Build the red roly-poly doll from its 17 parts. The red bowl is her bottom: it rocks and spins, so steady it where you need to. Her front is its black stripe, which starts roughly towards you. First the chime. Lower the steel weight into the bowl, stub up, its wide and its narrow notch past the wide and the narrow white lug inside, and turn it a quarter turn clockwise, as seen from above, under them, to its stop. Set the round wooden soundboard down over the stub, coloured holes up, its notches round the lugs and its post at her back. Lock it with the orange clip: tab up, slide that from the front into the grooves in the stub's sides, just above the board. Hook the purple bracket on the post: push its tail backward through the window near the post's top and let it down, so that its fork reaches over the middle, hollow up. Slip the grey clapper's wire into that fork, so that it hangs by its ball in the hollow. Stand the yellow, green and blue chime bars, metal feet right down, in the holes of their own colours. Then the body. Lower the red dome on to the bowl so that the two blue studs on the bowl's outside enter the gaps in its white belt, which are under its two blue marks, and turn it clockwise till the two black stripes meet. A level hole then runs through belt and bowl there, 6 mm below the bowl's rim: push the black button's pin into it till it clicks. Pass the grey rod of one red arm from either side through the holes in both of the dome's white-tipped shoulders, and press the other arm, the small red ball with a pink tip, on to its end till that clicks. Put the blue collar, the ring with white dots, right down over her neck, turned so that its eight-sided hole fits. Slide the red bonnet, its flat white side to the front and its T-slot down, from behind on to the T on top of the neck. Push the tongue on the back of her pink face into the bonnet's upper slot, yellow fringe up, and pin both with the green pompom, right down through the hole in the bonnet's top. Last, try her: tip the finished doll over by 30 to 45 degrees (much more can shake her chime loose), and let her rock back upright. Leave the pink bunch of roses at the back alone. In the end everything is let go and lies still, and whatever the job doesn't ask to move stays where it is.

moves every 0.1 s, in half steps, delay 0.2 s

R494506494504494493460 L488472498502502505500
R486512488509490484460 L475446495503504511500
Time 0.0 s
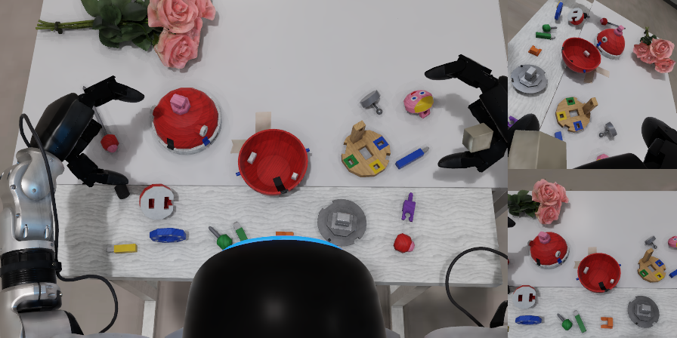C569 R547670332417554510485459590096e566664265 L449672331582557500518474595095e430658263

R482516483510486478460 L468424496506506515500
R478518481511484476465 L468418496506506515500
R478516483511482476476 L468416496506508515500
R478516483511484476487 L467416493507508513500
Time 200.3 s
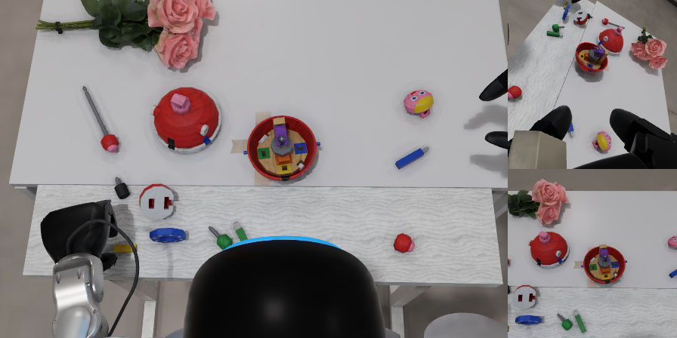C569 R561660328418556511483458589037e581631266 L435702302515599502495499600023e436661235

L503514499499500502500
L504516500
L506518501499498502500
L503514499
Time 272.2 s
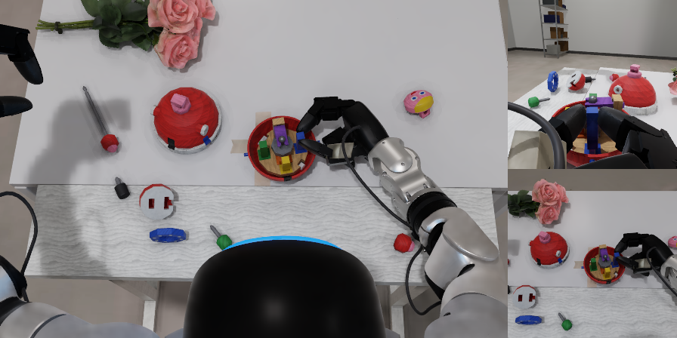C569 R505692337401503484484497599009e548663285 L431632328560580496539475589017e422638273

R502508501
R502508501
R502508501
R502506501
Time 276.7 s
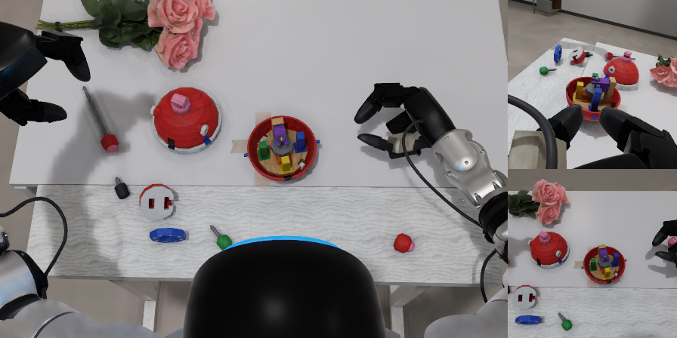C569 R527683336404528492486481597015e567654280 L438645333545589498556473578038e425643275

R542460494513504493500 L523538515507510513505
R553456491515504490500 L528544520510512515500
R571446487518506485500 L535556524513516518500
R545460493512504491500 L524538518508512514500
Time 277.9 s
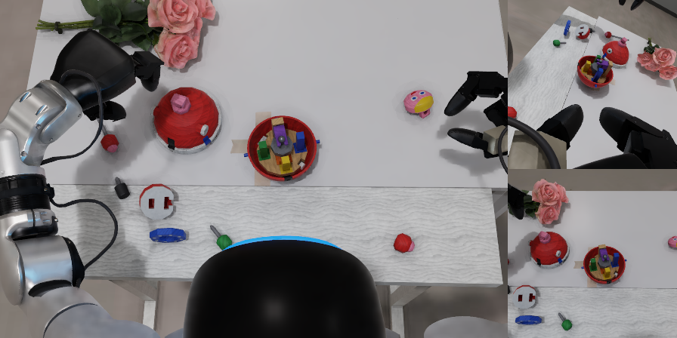C569 R553665329414550504484464592015e580638268 L451668343521598507577479560039e432648282

R533474498512504491500 L523538513507510513500
R518484501506504497500 L520530513508510511500
R512490502 L520524513506510510500
R511492501 L516520511505508507500
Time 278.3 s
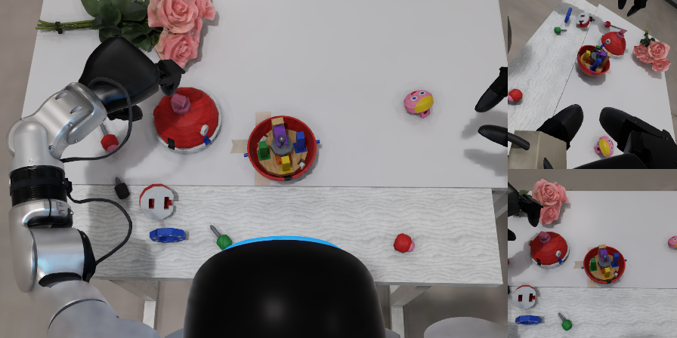C569 R559661328417555509482459589015e581634265 L455676346514599510582483554039e435649284

R511492501 L513518510503506506500
R511490501 L513516510504506505500
R508492502 L513512510504506505500
R505494503 L516512509504506505500
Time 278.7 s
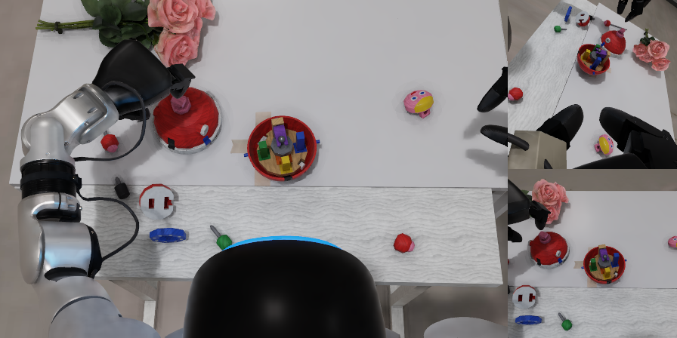C569 R560661328418556510482458589015e581634265 L456680347510599512585485551039e437648286

R503498502 L516510509504506505500
L512506507
L509502505
L510498503
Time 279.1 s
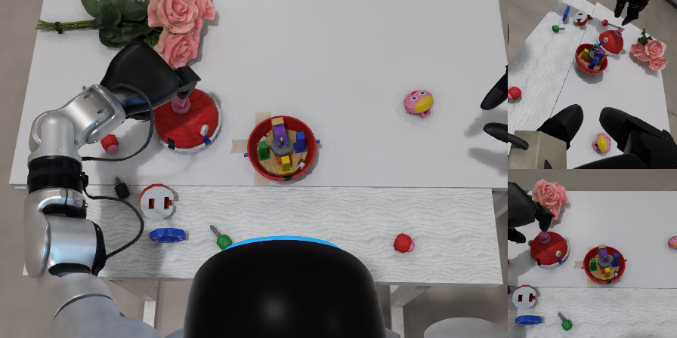C569 R560660328418556511483457589015e581634265 L457682348507599513586487549039e438648287

L510496503
L510496503
L510496503
L507496504
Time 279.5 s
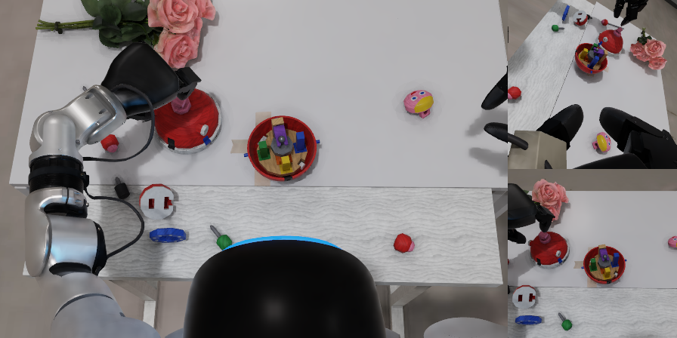C569 R560660328418556511484457589015e581634265 L457683348507599514587487548039e438648287

L505496503
hold
hold
hold
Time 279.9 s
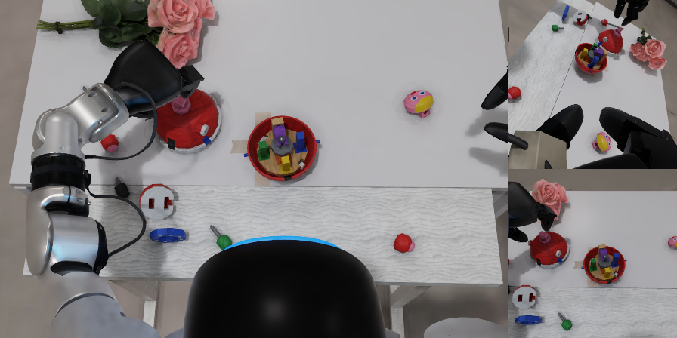C569 R560660328418556511484457589015e581634265 L458682349507599514587487547039e438648288

L505508503504506509500
L510516506511514518500
L513526510514518524500
L513530510513518521500
L509528509509514517500
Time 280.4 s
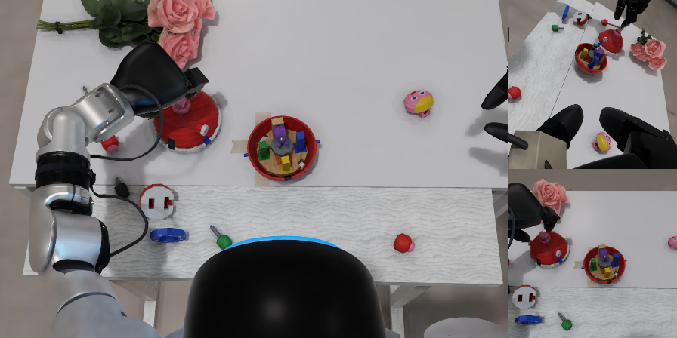C569 R560660328418556511484457589015e581634265 L460684349502598518590490543039e439648288

L500528504507508513500
L495524504504506509500
L497522505505504507500
L496520503501504507500
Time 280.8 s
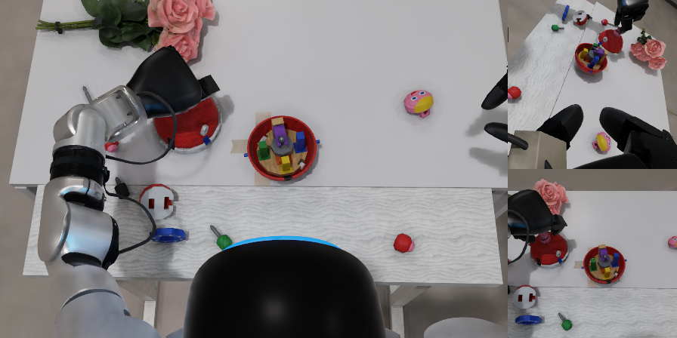C569 R560660328418556511484457589015e581634265 L461688351496597524594496535039e442647290

L496518503502502505500
L496518503502504505500
L496516503502502505500
L495512502
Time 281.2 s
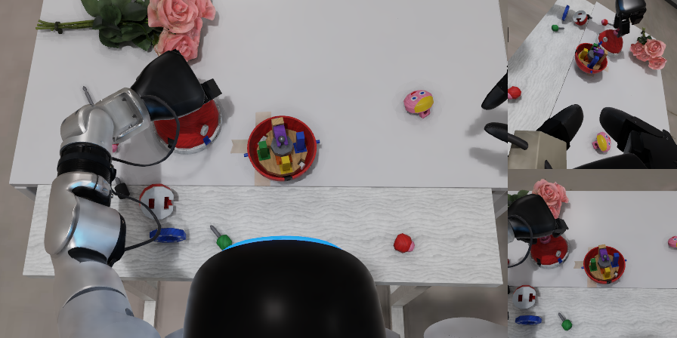C569 R560660328418556511484457589015e581634265 L461691352494596526595498533039e444647291

L496506500
L498502499
hold
hold
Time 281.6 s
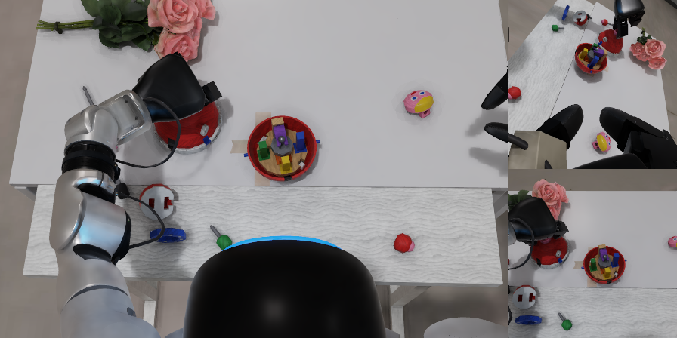C569 R560660328418556511484457589015e581634265 L461692352492596526595499532039e445647292

L497504498
L497504498
L497502498500500500460
L498502499500500500460
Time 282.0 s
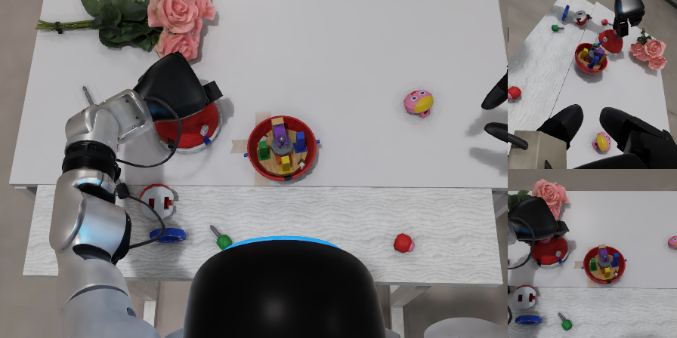C569 R560660328418556511484457589015e581634265 L461692352492596526595499532039e445647292

L498502499500500500472
L499504497497500501478
L499504497497500501478
L499504497499500502478
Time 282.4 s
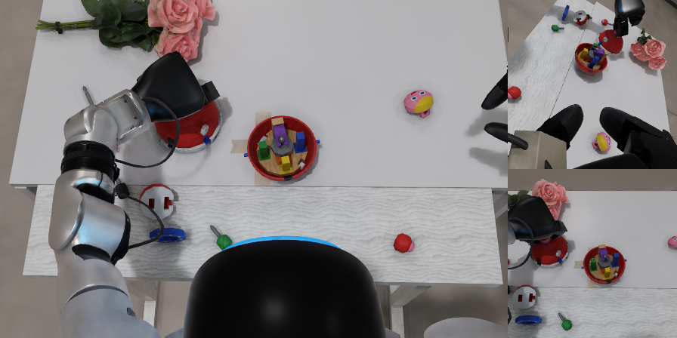C569 R560660328418556511484457589015e581634265 L461692352492596527595499532026e445647292

L501504498
hold
L499504497
L499504497
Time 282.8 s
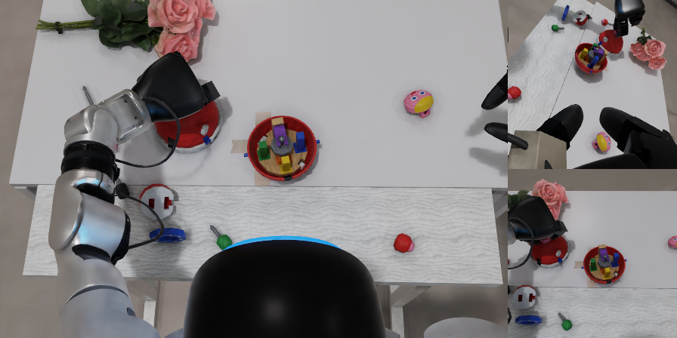C569 R560660328418556511484457589015e581634265 L461692352492596527595499532026e445647292

L501484498
L502464497
L507444495504496509490
L518426501515494515490
L529414505525490521490
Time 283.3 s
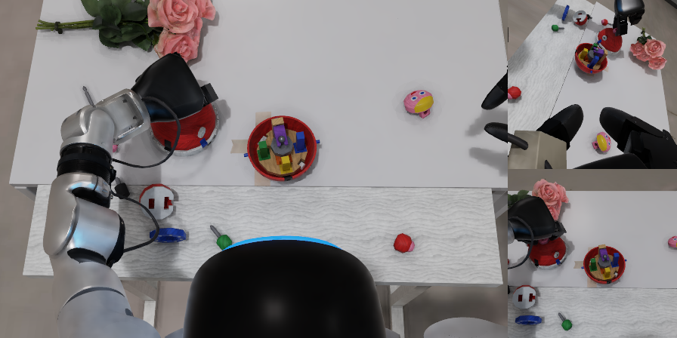C569 R560660328418556511484457589015e581634265 L460691351487596524594504533026e443648290

L531414506530488524490
L529418505533482523490
L531422501534480521490
L535426499534478517490
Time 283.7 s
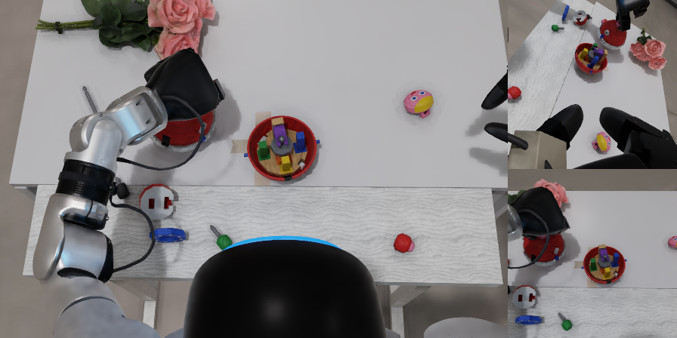C569 R560660328418556511484457589015e581634265 L463682349470590531591517539026e439652285

L531430497536474518490
L533436493535472515490
L535440490534470512490e519506506
L537444491533468507490e521502512
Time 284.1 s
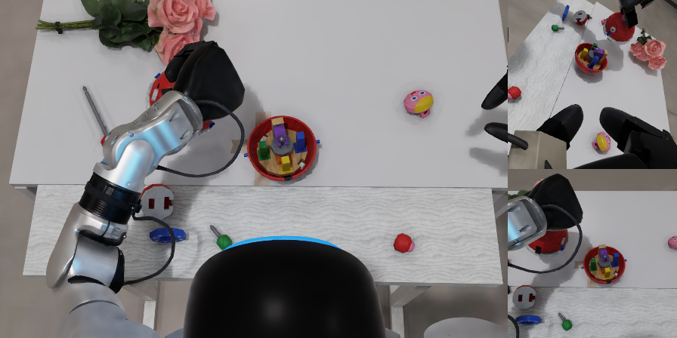C569 R560660328418556511484457589015e581634265 L469673348454580540582521553026e442655284

L541448488533466502490
L545452486530466496490
L542452487530466492490
L524462493522476494490e519486520
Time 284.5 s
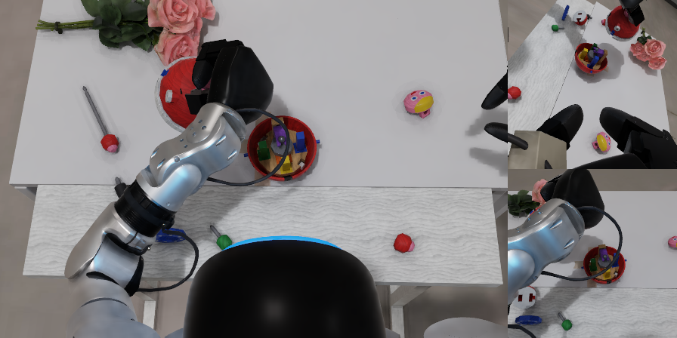C569 R560660328418556511484457589015e581634265 L476666345442571541569516570026e447657285

L522470494519478490490
L523478492514480487490
L527478492513480484490
L518480496510486490490
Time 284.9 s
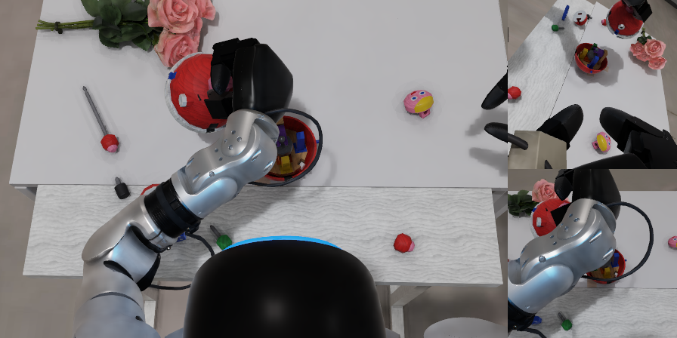C569 R560660328418556511484457589015e581634265 L481662343438568539558506581026e452656288

L515484497509488489490
L515486497509490489490
L517484498510490487490
L517484498508490486490
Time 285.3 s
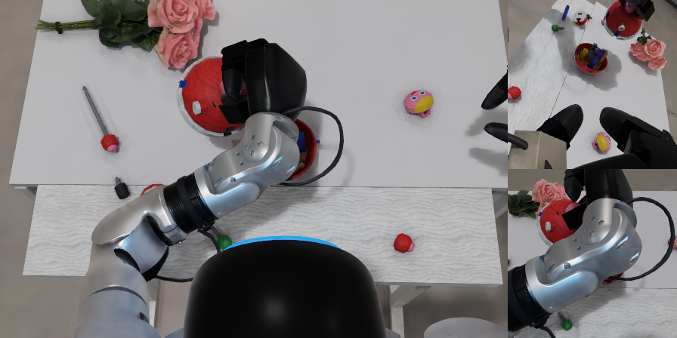C569 R560660328418556511484457589015e581634265 L485660341439571535550501586026e455654291

L517484498508488486490
L514484499507490488490
L508486502507494492490
L503488504506498497490
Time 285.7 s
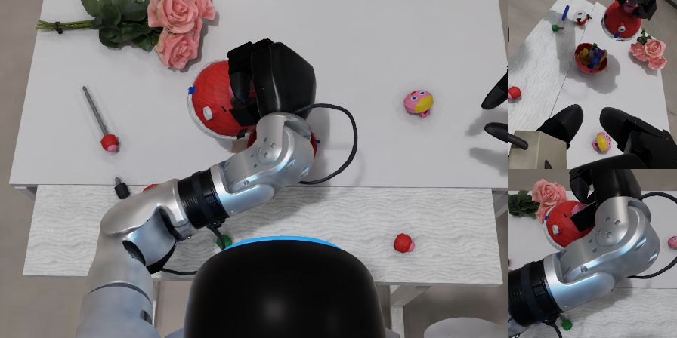C569 R560660328418556511484457589016e581634265 L488660340441574532544497590026e458652293

L502486505506500497490
L502484505508500498490
L502484505506500497490
L502486505505500498490
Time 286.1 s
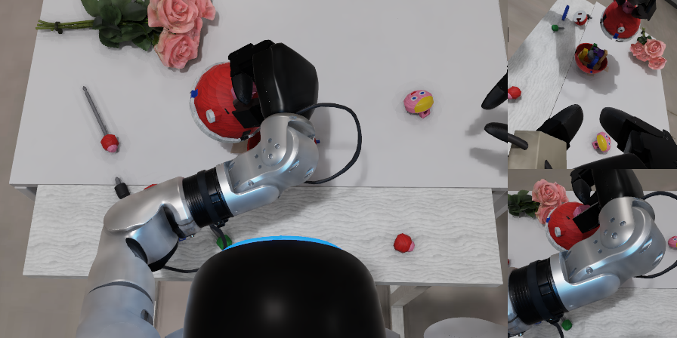C569 R560660328418556511484457589016e581634265 L488660340441575531543496590026e458651293

L501492503
L501494503
hold
hold
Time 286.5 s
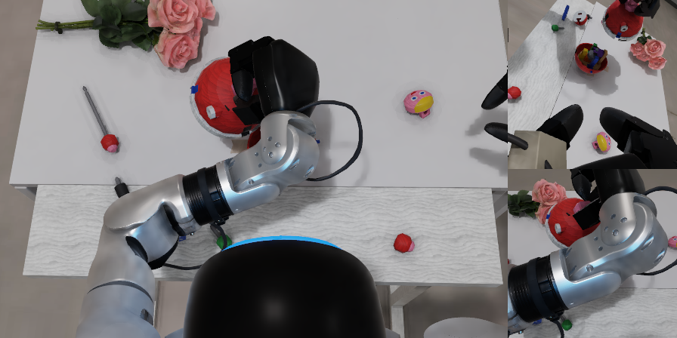C569 R560660328418556511484457589016e581634265 L488658340442574533543494590026e459650294

hold
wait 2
L479506500499500497490
L459510500497500494490
L435514498493498487490
